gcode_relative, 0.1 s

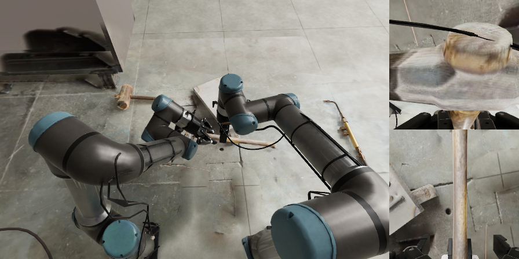R 417 -62 208, 0 0 -100, -99 17 0, 88. L 423 -26 150, -13 -72 -69, 99 -17 -1, 30. Camera -110 43 1075, 53 2 -84, 0 -100 -2

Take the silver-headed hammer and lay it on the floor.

T1 G91 G1 X-0.6 Y-3.8 Z4.5
T2 G91 G1 X0.0 Y0.0 Z0.0 A0.0 B0.0 C0.0 S0.1
